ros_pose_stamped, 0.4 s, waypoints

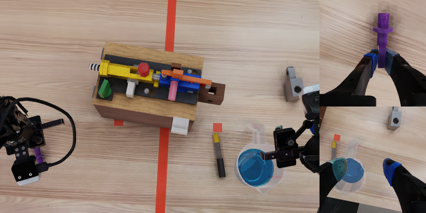R 261 -223 181, 48 7 -87, 22 -97 4, 49. L 236 273 17, -3 -1 -100, -34 94 0, 8. Camera 128 1 819, 24 1 -97, 6 -100 0
right_pose: {position: {x: 0.2608, y: -0.2234, z: 0.1813}, orientation: {x: -0.961, y: -0.112, z: -0.252, w: 0.006}}
right_gripper: {position: 0.0493}
left_pose: {position: {x: 0.2358, y: 0.2732, z: 0.0174}, orientation: {x: 0.170, y: -0.985, z: 0.002, w: 0.013}}
left_gripper: {position: 0.0076}

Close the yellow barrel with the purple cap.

right_pose: {position: {x: 0.2607, y: -0.2236, z: 0.1813}, orientation: {x: -0.961, y: -0.112, z: -0.252, w: 0.006}}
right_gripper: {position: 0.0501}
left_pose: {position: {x: 0.2359, y: 0.2729, z: 0.0337}, orientation: {x: 0.170, y: -0.985, z: 0.002, w: 0.013}}
left_gripper: {position: 0.0000}
